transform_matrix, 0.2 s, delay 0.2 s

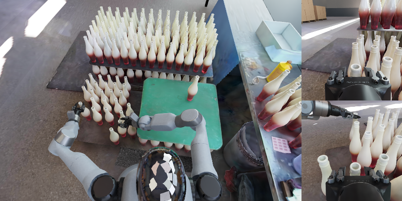R 537 261 264, 32 73 -60, 91 -41 0, 50. L 716 601 271, 94 9 -33, 9 -100 0, 49. Camera -83 37 1473, 56 -2 -83, -1 -100 2
right matrix: 0.246 0.913 0.324 0.537 0.546 -0.407 0.732 0.261 0.801 -0.003 -0.599 0.264; gripper: 0.050
left matrix: 0.329 0.091 0.940 0.716 0.030 -0.996 0.086 0.601 0.944 0.000 -0.330 0.271; gripper: 0.049

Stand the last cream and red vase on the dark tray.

right matrix: 0.245 0.914 0.323 0.534 0.554 -0.405 0.727 0.261 0.796 0.000 -0.606 0.261; gripper: 0.061
left matrix: 0.338 0.089 0.937 0.714 0.029 -0.996 0.084 0.599 0.941 -0.001 -0.339 0.265; gripper: 0.061
